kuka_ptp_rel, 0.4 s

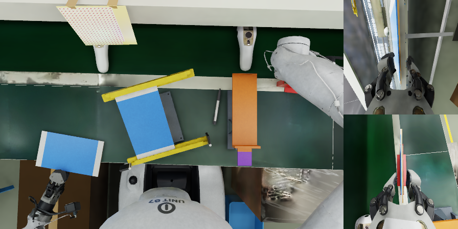R joints 30 -62 -70 -79 166 36 -71, 437 -500 175, -9 -76 -64, -99 11 0, 24. L joints 135 -62 -100 -63 129 55 57, 89 421 3, 89 -39 -26, -26 4 -96, 30. Camera 298 -12 962, 3 1 -100, 0 -100 -1

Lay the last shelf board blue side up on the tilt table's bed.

R: GRIP(24.8)
L: PTP_REL {A1 -1.72, A2 -4.59, A3 -5.54, A4 -3.45, A5 7.27, A6 -5.65, A7 -0.30}
L: GRIP(0.0)
